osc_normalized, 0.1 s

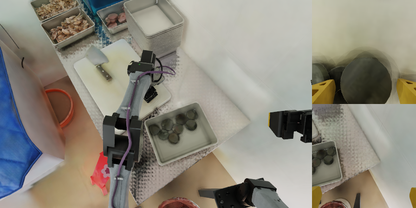R 176 -279 357, 63 -14 -76, -15 -99 5, 93. L 502 48 43, 26 2 -97, -84 -49 -23, 63. Camera 93 85 750, 43 -10 -90, -22 -97 0

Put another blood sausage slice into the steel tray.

[0.000, 0.000, 0.000, 0.000, 0.000, 0.000, -1.00, 0.000, 0.000, 0.000, -0.002, 0.005, 0.001, 0.02]
